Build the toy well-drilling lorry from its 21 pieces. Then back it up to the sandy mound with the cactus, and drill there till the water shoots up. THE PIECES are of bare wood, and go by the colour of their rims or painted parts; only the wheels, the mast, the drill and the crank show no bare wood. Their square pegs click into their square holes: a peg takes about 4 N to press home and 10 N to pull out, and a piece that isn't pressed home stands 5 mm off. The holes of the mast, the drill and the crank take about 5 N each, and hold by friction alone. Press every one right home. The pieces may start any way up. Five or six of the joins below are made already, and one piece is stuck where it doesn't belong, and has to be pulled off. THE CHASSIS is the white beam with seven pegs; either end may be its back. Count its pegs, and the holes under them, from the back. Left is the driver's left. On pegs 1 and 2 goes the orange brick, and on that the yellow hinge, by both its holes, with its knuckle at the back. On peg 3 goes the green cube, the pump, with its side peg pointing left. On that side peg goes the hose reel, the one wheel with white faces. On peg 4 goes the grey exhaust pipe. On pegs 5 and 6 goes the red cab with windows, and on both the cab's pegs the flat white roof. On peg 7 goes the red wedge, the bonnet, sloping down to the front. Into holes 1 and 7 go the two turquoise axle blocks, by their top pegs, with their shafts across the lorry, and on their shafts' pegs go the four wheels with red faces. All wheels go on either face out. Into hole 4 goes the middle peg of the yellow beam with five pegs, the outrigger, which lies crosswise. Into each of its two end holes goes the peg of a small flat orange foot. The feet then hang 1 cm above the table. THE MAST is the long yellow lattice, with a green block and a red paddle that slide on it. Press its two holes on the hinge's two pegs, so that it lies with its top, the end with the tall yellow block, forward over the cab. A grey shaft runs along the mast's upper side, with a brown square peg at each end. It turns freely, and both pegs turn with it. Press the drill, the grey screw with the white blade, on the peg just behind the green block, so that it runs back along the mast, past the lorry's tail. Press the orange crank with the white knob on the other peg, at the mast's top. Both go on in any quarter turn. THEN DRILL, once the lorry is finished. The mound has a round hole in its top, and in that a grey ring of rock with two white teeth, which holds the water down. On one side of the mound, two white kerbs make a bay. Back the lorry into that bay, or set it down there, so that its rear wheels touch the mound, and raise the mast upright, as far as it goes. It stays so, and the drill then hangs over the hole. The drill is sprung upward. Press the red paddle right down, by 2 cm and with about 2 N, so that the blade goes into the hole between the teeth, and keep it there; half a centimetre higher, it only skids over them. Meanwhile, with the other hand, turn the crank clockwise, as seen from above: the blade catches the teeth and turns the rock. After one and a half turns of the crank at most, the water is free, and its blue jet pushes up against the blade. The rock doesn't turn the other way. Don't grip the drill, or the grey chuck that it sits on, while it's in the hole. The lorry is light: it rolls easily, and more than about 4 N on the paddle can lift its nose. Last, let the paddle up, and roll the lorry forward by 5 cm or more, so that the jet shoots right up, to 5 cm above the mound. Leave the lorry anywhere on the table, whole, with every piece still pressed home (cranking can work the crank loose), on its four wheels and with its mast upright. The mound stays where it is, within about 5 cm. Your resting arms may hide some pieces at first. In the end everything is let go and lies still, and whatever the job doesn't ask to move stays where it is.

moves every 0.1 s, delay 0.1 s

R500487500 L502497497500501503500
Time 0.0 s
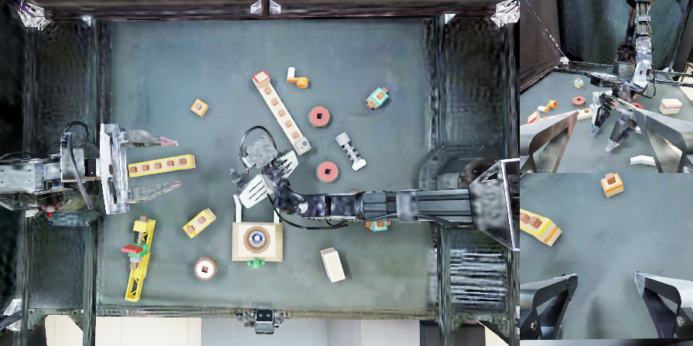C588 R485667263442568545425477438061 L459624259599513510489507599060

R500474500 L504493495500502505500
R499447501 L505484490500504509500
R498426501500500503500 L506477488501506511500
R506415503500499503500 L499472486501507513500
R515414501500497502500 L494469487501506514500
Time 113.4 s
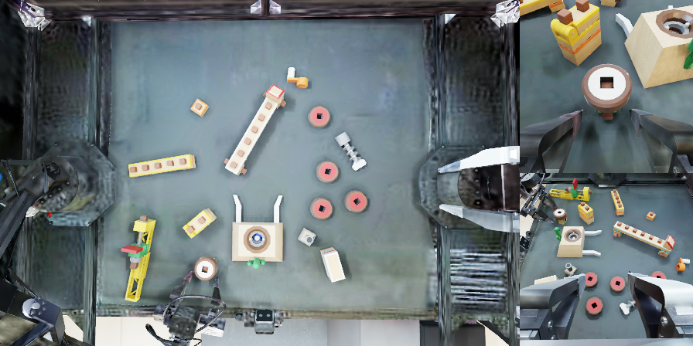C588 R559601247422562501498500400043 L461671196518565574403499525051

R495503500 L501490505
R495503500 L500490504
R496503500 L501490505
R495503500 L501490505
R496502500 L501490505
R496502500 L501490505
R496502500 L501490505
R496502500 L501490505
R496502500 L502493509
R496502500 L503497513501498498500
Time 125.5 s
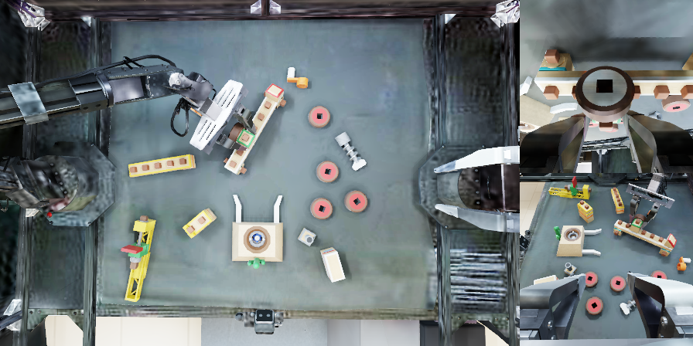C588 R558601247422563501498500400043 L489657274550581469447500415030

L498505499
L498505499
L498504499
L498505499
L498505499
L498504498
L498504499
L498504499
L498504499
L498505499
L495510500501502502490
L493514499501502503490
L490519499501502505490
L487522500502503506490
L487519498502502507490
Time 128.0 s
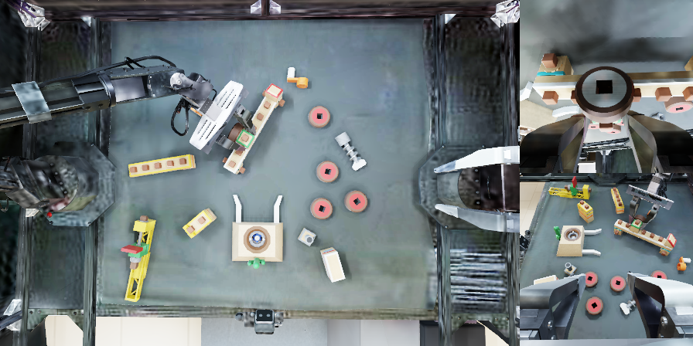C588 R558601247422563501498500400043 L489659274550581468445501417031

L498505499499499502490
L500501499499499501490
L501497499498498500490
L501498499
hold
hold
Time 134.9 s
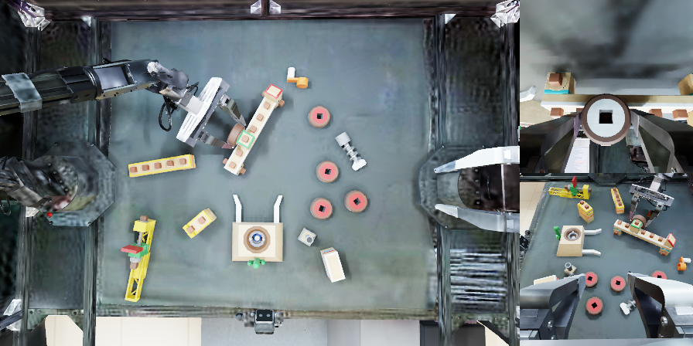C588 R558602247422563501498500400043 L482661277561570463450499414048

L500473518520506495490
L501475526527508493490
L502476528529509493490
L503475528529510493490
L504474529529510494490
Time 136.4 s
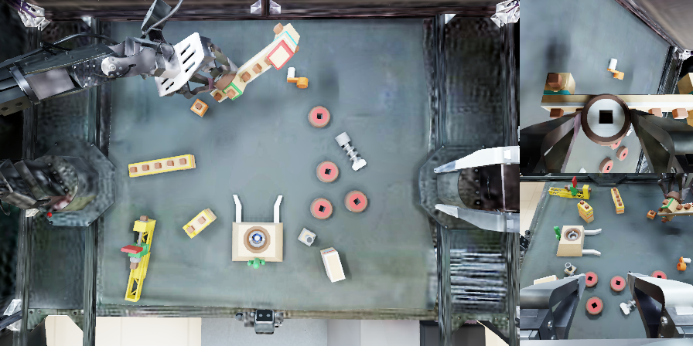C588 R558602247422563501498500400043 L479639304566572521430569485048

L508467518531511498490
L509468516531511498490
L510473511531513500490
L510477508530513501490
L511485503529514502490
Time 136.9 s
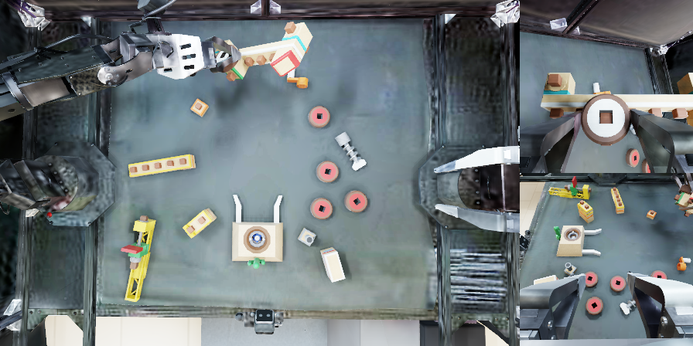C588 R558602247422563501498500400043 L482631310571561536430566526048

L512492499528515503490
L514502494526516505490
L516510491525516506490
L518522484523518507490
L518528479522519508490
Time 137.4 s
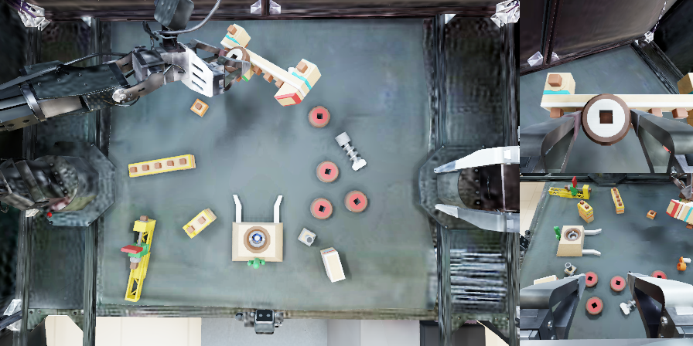C588 R558602247422563501498500400043 L487632308575552540436544563048

L517533473521521509490
L516535471520522508490
L514536468518522507490
L513536466517523506490
L510532468515521505490
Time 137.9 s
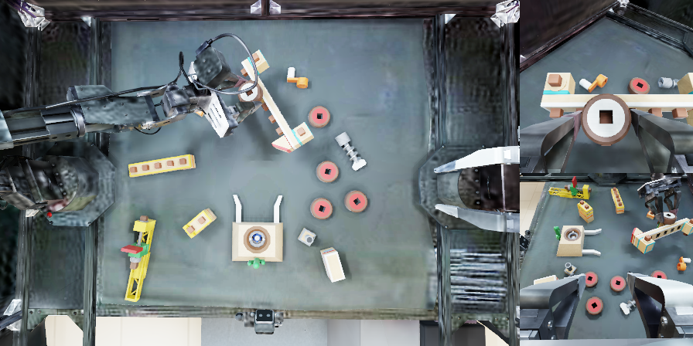C588 R558602247422563501498500400043 L492649296579554530456514589048

L508531470513518504490
L505526482508511501490
L503522492503505499490
L501511499
L502502501
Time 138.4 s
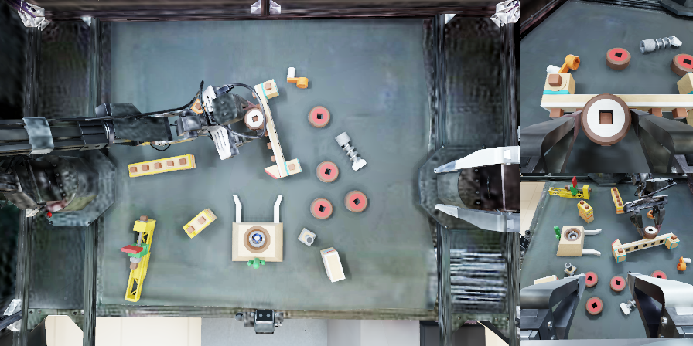C588 R558602247422563501498500400043 L494662287581555521474501597048

L501498502
L501497502
L501496502
L502495502
L501496502
L501496502
L501496502
L501496502
L501497502
L502495502
L501496502
L501496502502501497490
L502496502503502496490
L502498502503501497490
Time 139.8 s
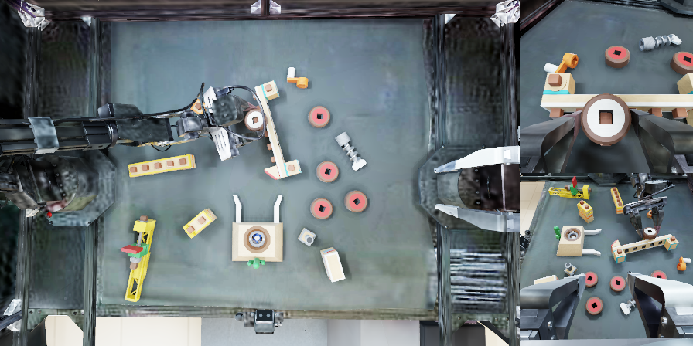C588 R558602247422563501498500400043 L495663287581554521475501597048

L501500503502500497490
L500502503
L500503503
L500503503
L500503503
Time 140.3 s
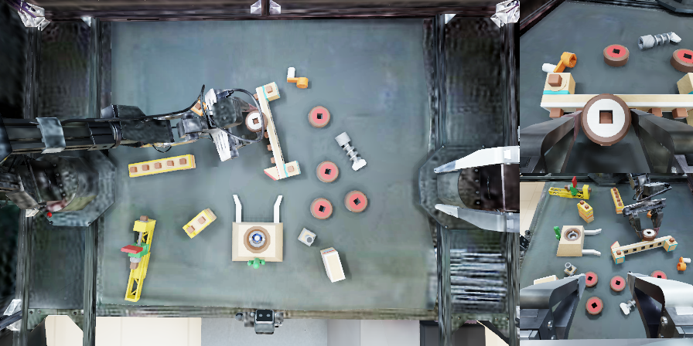C588 R558602247422563501498500400043 L495665286582553521476500597048

L500501503
L499500503
L500499503
L499499503
L499500503
L499499503
L499499503
L500499503
L499499503
L499499503
L499500503
L499500503
L499499503
L499500503500500500514
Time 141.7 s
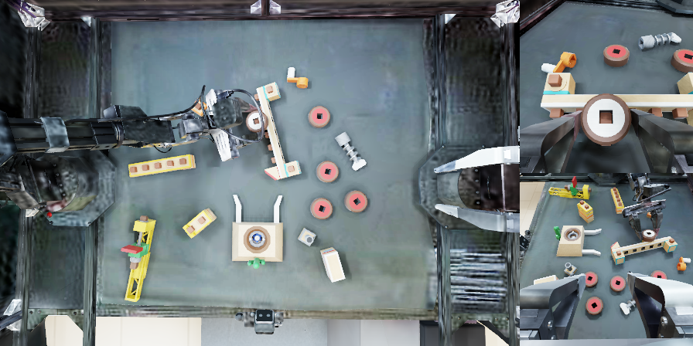C588 R558602247422563501498500400043 L495665287583552521476500597048

L499499503501500500513
L499499503501500500512
L500498503
L500498503
L500499503
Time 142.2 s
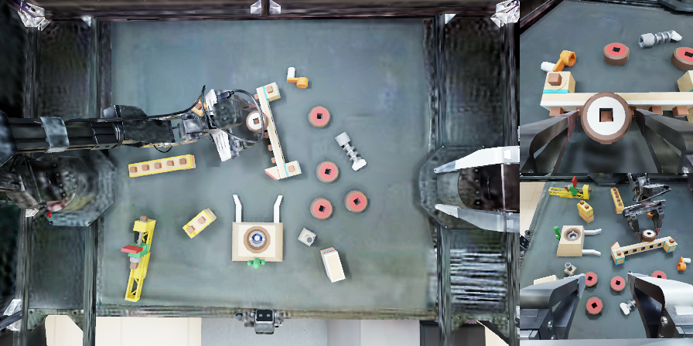C588 R558602247422563501498500400043 L495666286582553521476499597060

L500497503
L500498502
L501498503
L500498503
L500498504
L494487500
L488475497
L485452490501501499500
L485435484502501499500
L483428475503503501500
L480428469502504502500
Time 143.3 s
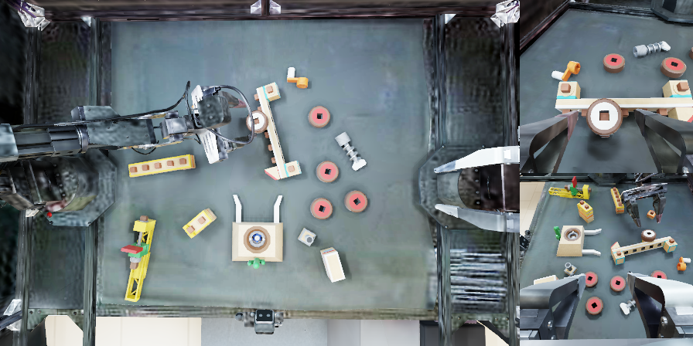C588 R558602247422563501498500400043 L489651283581554521476498597060

L474431466501505502500
L470430467501505500500
L465434466501506500500
L461438466500507500500
L454443467499507500500
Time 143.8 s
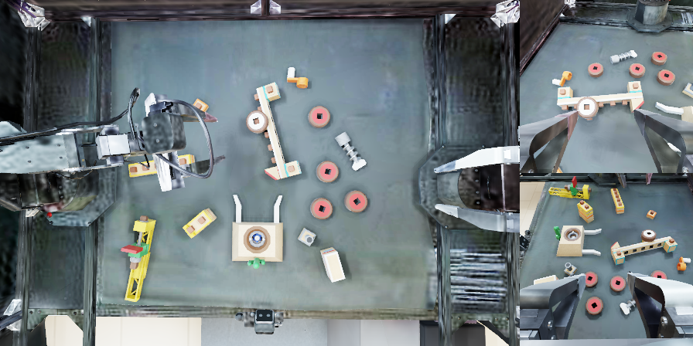C588 R558602247422563501498500400043 L475625268579559515484496599060

L450447468499507500500
L445455469499509501500
L443461471498509501500
L446470477498508501500
L452476480499508500500
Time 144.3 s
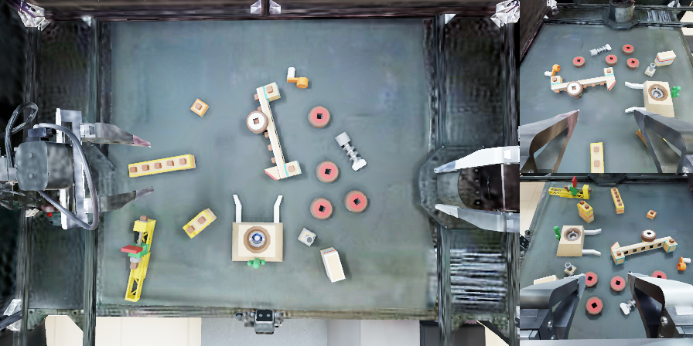C588 R558602247422563501498500400043 L450608255579562504495499600060

L463482485500507500500
L472486489500506500500
L487490495500503500500
L497492498
L503494500
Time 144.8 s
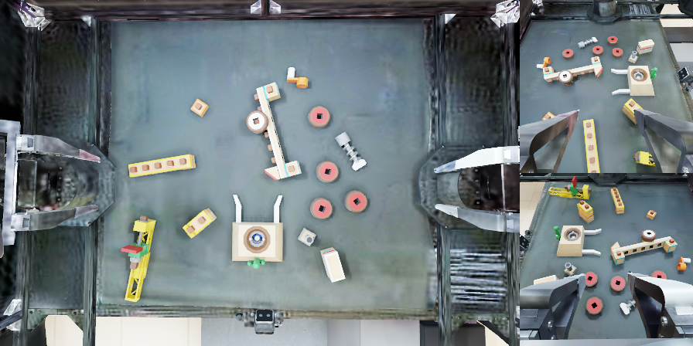C588 R558602247422563501498500400043 L436603250578563497503500600060

L504494500
L504494500
L504494501
L504494501
L504494501
L505494500
L505494501
L505494501
L505494500
L505494501
R495504501496504498517 L505494501
R490509502491508494517 L505494500
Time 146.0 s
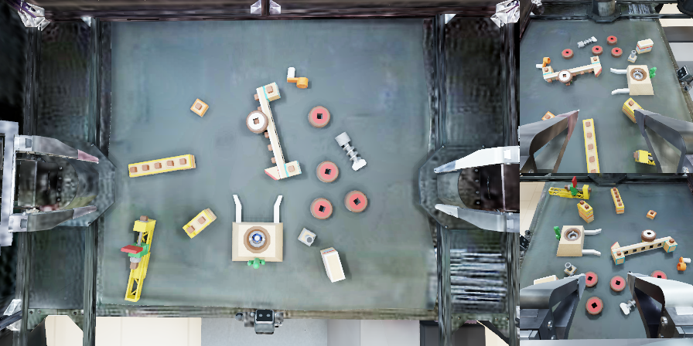C588 R558602247423563501498500400047 L435603250577563497504500600060

R481517506484515490510 L505494501
R476520510479520488500 L505495501
R473522514476524487500 L505494500
R472522515476525488500 L504494501
R473523517476526489500 L505494501
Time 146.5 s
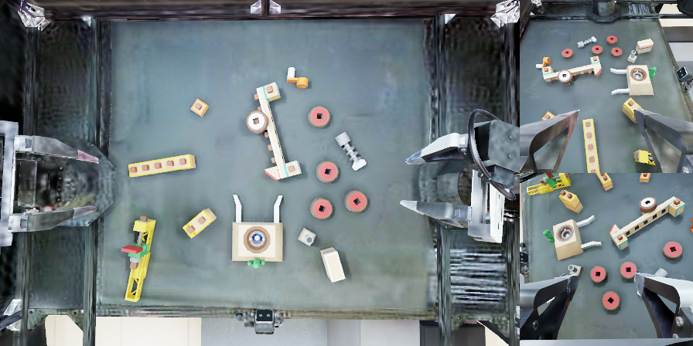C588 R550611251435576501470476408060 L435603250577563497504500600060

R475524519477526489500 L505494501
R477523521477527490500 L505494500
R478523523477528490500 L505495501
R479523524478528491500 L504494501
R481524526478528491500 L504495501
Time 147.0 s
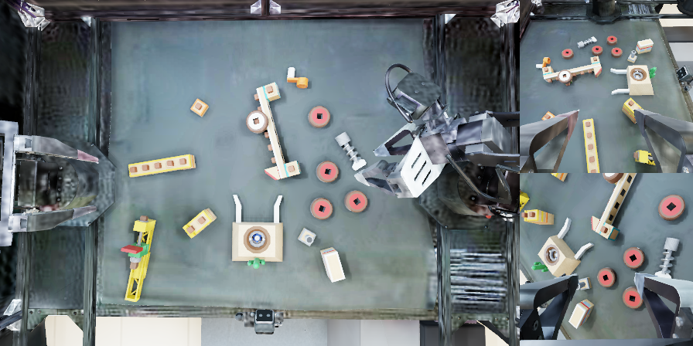C588 R541624259450587495431457442060 L435603250577563497504500600060

R484526527479529491500 L505495501
R485525528479529492500 L505494501
R487526528479529492500 L505495501
R488526529480530493500 L505495501
R490526531480530493500 L505495501
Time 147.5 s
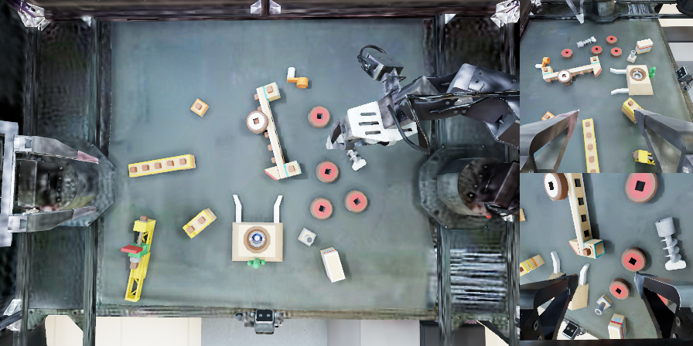C588 R534638270460591485409459495060 L435603250577563497504500600060

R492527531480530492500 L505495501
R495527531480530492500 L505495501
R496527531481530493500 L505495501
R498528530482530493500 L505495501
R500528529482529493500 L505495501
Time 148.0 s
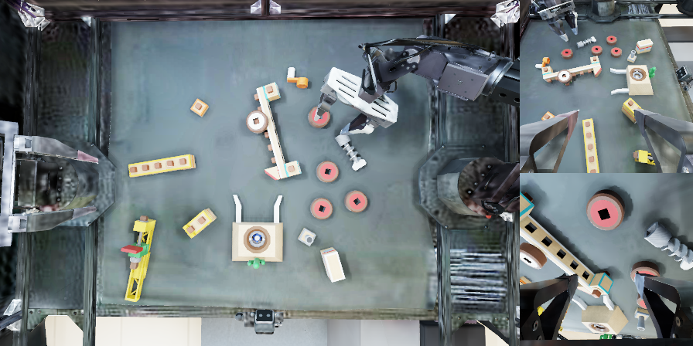C588 R532652282464590474415480548060 L435603249578563497504500600060

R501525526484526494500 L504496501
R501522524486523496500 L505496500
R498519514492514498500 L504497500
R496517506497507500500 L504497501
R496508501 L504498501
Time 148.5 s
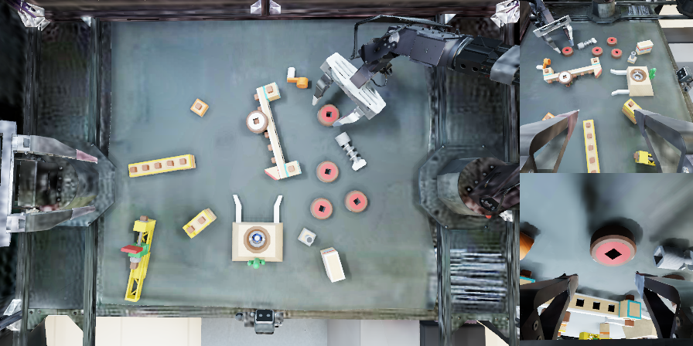C588 R532666292463587468435500576060 L435602250578563497504500600060

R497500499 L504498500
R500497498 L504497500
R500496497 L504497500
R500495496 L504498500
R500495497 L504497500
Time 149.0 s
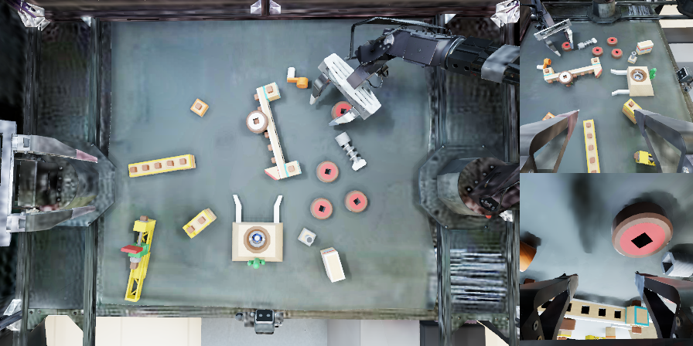C588 R531668292462587468436500577060 L435602250578563497504500600060

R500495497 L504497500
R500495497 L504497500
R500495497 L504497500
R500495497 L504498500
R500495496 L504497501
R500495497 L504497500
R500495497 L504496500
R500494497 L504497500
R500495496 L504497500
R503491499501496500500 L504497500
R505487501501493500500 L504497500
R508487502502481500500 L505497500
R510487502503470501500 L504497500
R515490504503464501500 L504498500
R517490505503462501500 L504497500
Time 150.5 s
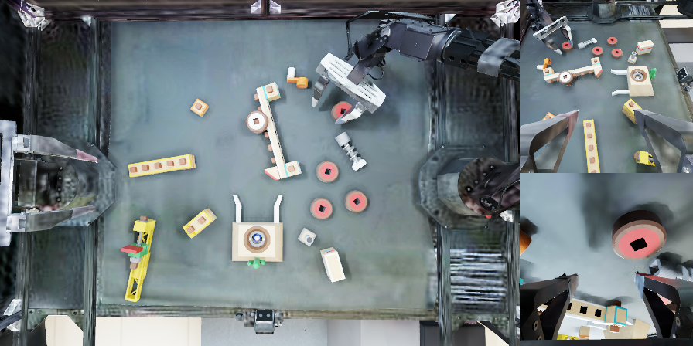C588 R534666292472587461419500558060 L435602250578563497504500600060

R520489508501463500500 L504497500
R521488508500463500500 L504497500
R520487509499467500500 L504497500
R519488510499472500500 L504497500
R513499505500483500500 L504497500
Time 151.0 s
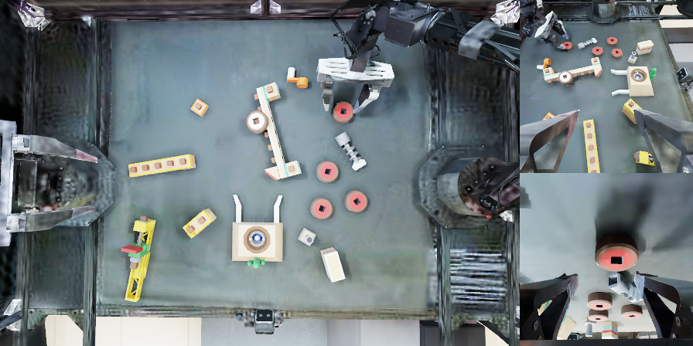C588 R543665294497587450400500506060 L435602250578563497504500600060

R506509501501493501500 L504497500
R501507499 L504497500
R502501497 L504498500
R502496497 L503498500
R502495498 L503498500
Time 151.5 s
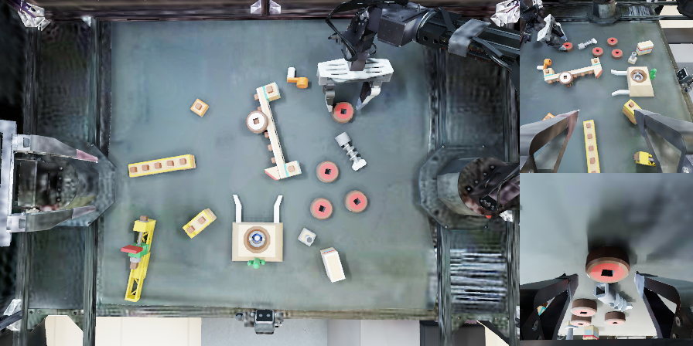C588 R545668295502587450400500497060 L436602250578563497504500600060

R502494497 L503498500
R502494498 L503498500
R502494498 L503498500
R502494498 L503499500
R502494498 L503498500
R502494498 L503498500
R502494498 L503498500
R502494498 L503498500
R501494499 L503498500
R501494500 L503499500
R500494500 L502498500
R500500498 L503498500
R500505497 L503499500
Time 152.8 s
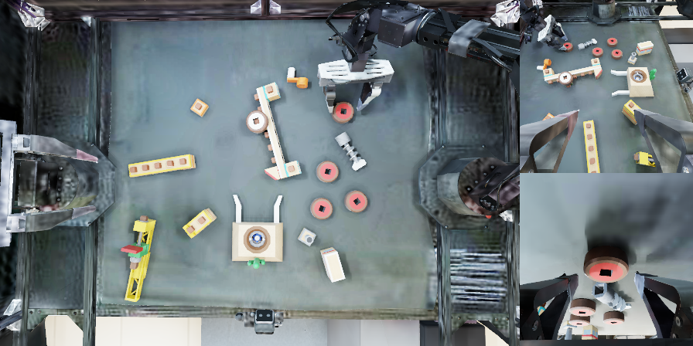C588 R545668295502587450400500496060 L436602250578563497504500600060

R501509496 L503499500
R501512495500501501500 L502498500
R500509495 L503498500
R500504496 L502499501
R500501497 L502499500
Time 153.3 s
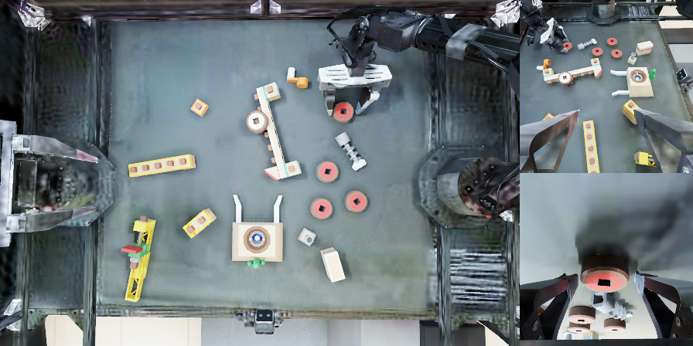C588 R545672294500587451400499498060 L436602250578563497504500600060

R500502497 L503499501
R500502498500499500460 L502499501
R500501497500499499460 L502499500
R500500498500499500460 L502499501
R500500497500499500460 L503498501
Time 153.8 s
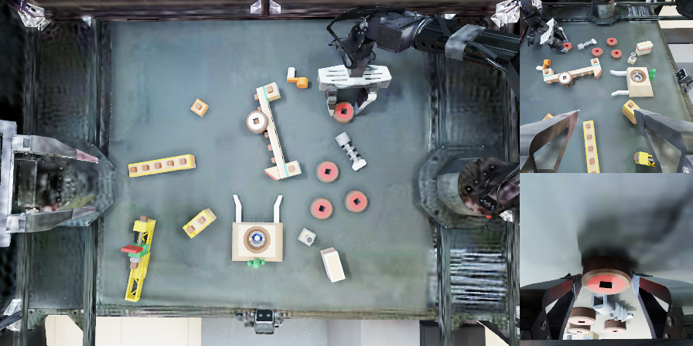C588 R545673294500587451400499498051 L436602250578562497504500600060

R500500497500499500460 L503499500
R500500498 L503498501
R500500497 L503499500
R500501497 L502499501
R500501497 L502498500
R500500498 L503499500
R500500497 L503499500
R500500498 L502499500
R500500497 L502499500
R500500497 L503498500
R500500498 L503499500
R500500497 L502499500
R500500498 L502499500
R500500497 L502498500
R499489498 L503498501
R499478500500500500490 L503499501
R482467509501505498490 L502499501
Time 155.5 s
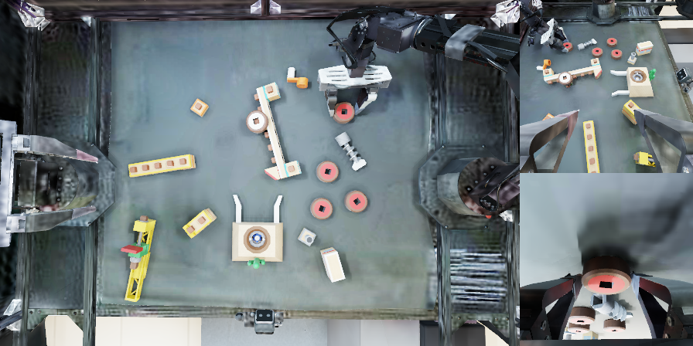C588 R546672293501587450400499497051 L436602250578562497504500600060

R463459520504511496490 L503499501
R449458524505514494490 L503499501
R443461524505515493490 L503499500
R439465520505517493490 L502499501
R437467516506519493490 L502498501
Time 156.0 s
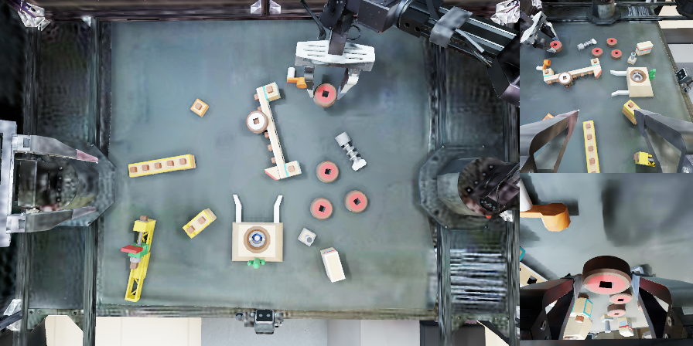C588 R529657301500588453402509517051 L436602250578562497504500600060

R436474510506520495490 L502499500
R435479506506520496490 L503499500
R443488501506518498490 L503499500
R451493498505516499490 L502498500
R472502500504510501490 L502499500
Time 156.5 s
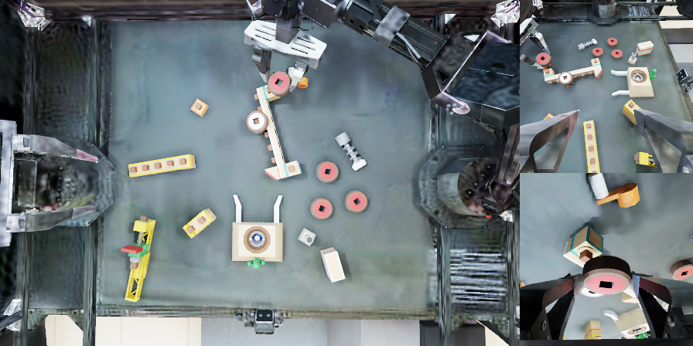C588 R503652304497592460413517546051 L436602250578562497504500600060

R489508502502505501490 L502499500
R498505503502502502490 L503498500
R501502503 L503499500
R501497503 L502499500
R501494503 L502499500
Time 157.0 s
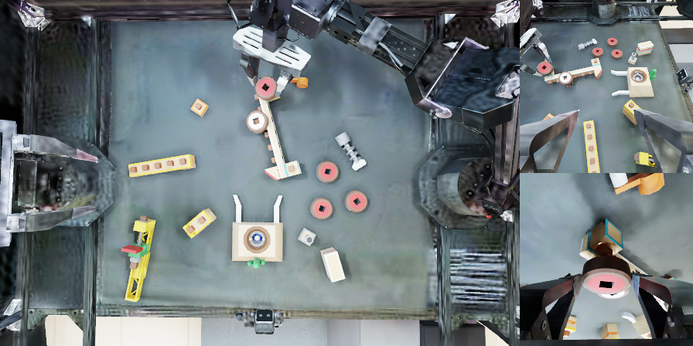C588 R498656303494592462415516551051 L436602250578562497504500600060

R501493502 L503498500
R501492503 L502498500
R501492503 L503499500
R501492504 L502499500
R501492503 L502499500
R501492503 L503498500
R501492503 L503499500
R501491503 L503499500
R500491504 L502499500
R502494506 L502499500
R504496508503500501490 L503499501
R503496508 L503498500
R503495507 L502499500
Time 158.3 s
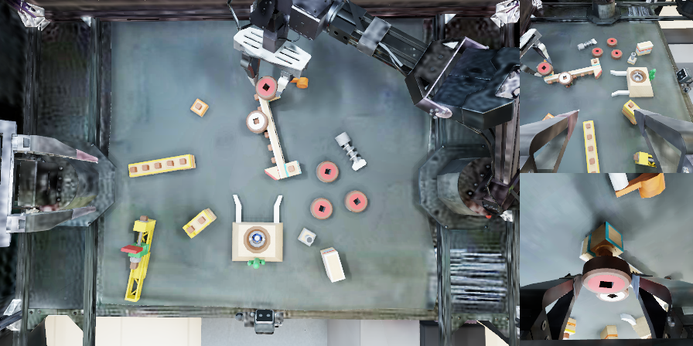C588 R499657304495593463415515551051 L436602250578562497504500600060

R502493505 L502499501
R502494504 L503499500
R502493504 L502499500
R502493504 L502498500
R501493504 L503499500
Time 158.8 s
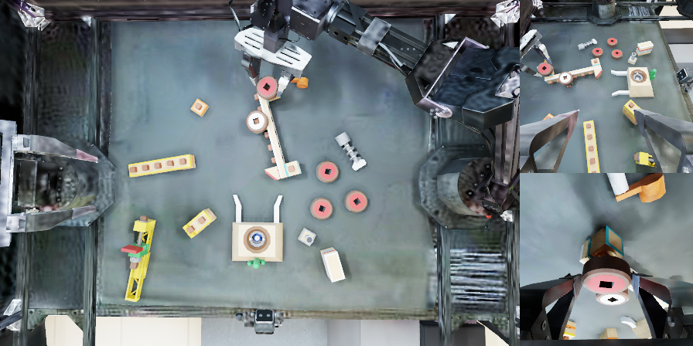C588 R499657304495593463415515551051 L436602250578562497504500600060

R501492505 L502498500
R501492504 L502498500
R502491505 L503499500
R501492505 L502499500
R501492505 L503499500
R501491504 L503498501
R501492504 L503498500
R501491504 L503499500
R501492504 L502499501
R501492504 L503498501
R501492504 L503499501
R500492503 L503499501
R500493502 L502499501
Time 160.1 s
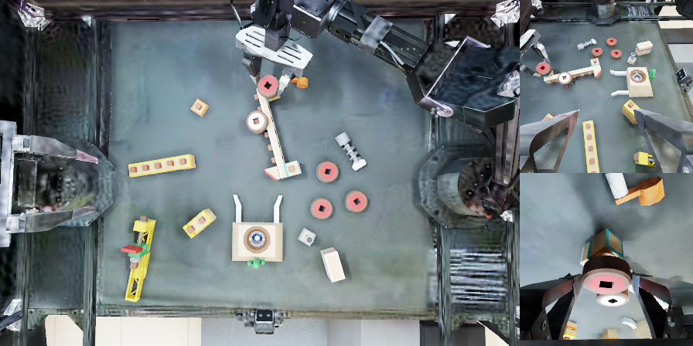C588 R499657305495593464415515551051 L436602250578562497504500600060

R499496501 L502498501
R499496500 L503498501
R499496500 L502499501
R499497500 L503499501
R499496500 L502499500
R499496500 L502499501
R499498500 L502499501
L502499501
L503499501
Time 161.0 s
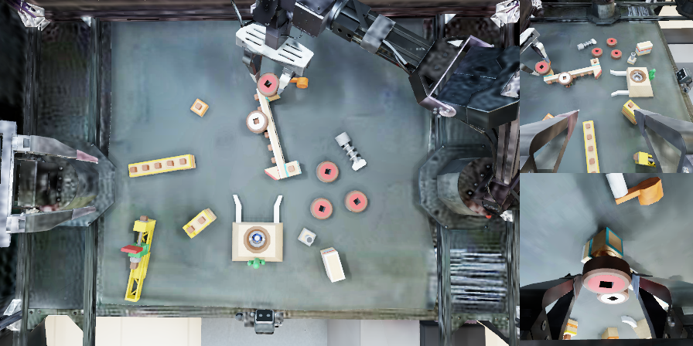C588 R499656305494593464415514551051 L436602250578562497504500600060

L503498501
L502499500
L502499501
L502498500
hold
L502499500
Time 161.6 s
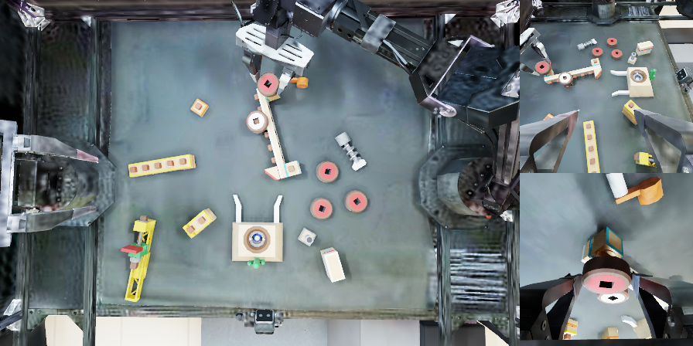C588 R499656305494593465415514551051 L436602250578563497504500600060

L502499500
R499502498500500499490
R498505496 L502498500
R498505496
R498503497
R499504497
R499504498 L502499500
R499505497
R499505497
R499506496
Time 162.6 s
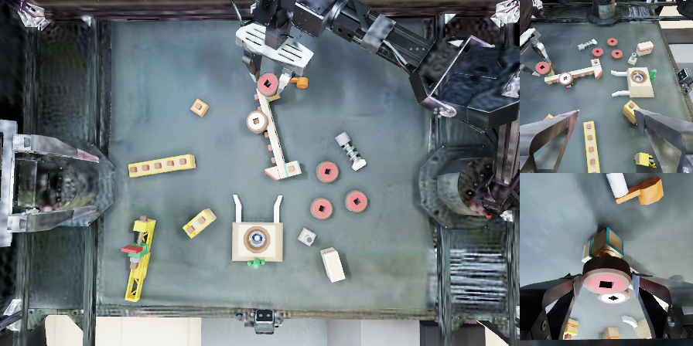C588 R499656305494593465415514552051 L436602250578562497504500600060

R500505497
R500506496
R500506496
R500505496
R500504496
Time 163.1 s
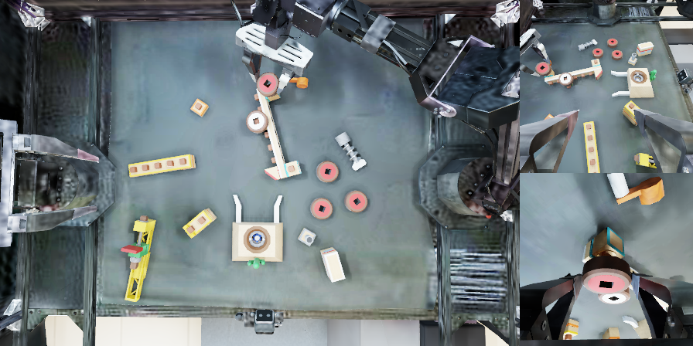C588 R499656305494593465416514552051 L436601250578562497504500600060

R500504497
R499504496
R500504496
R499504497
R499505497
R500504497
R500504497
R500504498
R500505498
R500504498
R500505497499500498490
R500506495500499497490
R499505496
R498504498
R499506499
R499506500
R499507500
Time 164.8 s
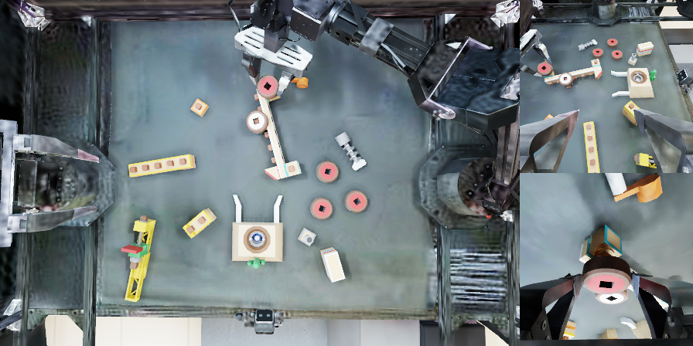C588 R499656304495594465415514551051 L436601250578562497504500600060

R499507500
R499507500
R500506500
R499507499
R500507499
R500506500
R499506499
R500506499
R500507499
R500506499
R500506499
R500507500
R500507499
R500506500
R500507499
R500506499
R500506499
R500506500
R500506499
R500507500
R500506499
R500507499
R500506499
R499506499
R500506499
R500507500
R500507499
R500510499
R500513500499501498490
R501514500
R501515500
R502513499
R503515500
R503515500
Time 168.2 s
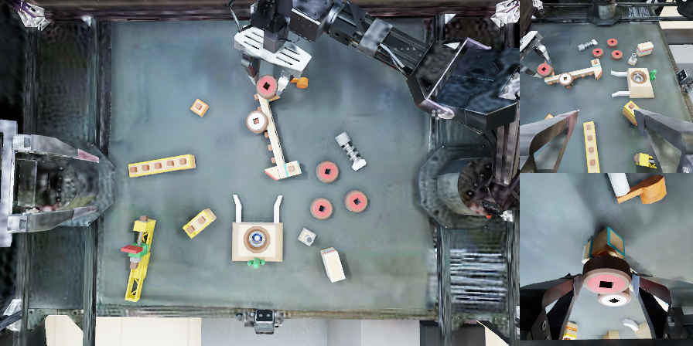C588 R499657305495594466415514551051 L436601250578562497504500600060

R503513500
R504514500499500497490
R504514501499500497490
R504513500499500497490
R503512499499500497490
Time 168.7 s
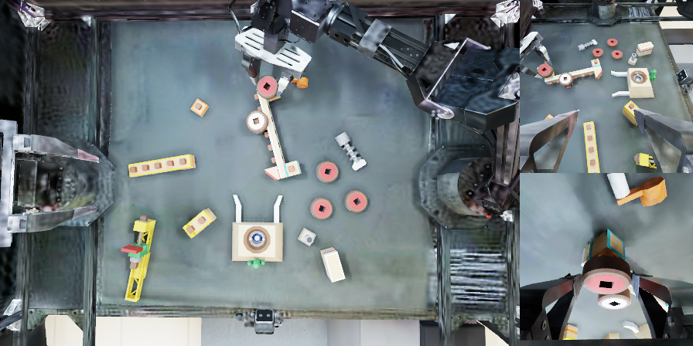C588 R499658305495594466416514552051 L436601250578562497504500600060

R504513499498500497490
R504513500498500497490
R503512500
R503512500
R503512500
R503512500
R503512500
R502512500
R503513500
R502512501
R503512501
R502512501
R499498500500500499490
R496485498500500500490
R496486499502507501490
R497491500504514502490
R497493499505518503490
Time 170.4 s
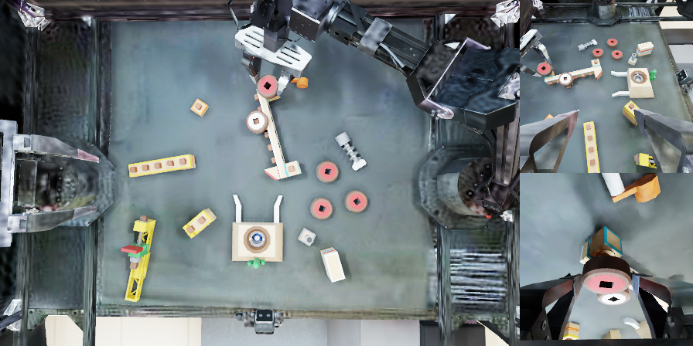C588 R499656305495594466418515556051 L436601250578562497504500600060

R498494498505519503490
R498495498505519503490
R499496497505518502490
R499497498505518502490
R499497498506518502490
